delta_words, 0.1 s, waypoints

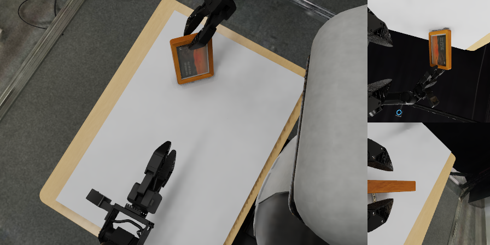R 14 874 407, -58 66 -48, -24 42 87, 51. L -32 822 93, 44 14 89, -16 -96 23, 60. Camera 1025, 0 98 19, 100 0 0

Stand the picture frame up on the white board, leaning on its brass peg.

R right 1 down 2 tipaway 0 open 4 L right 0 tipaway 0 open 1
